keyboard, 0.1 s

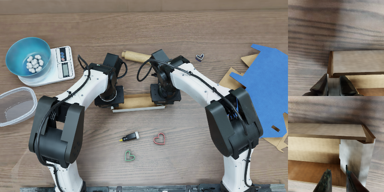R 51 860 302, -18 98 -8, 98 19 7, 15. L -131 875 300, 1 100 -3, 100 -1 9, 8. Camera 900, -1 93 36, 100 1 0

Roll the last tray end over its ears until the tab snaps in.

R> d2 z7 L> x8
